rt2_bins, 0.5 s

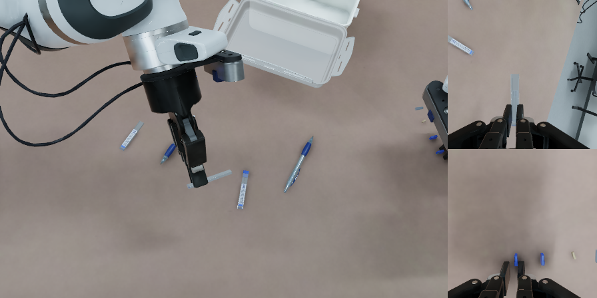R 375 -448 14, -1 0 -100, 98 18 -1, 14. L 253 29 170, -67 -24 -71, -64 -29 71, 10. Camera 0 -3 799, 43 -1 -90, 0 -100 1

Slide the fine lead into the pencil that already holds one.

0 128 164 176 121 107 134 172 128 128 128 128 128 128 231
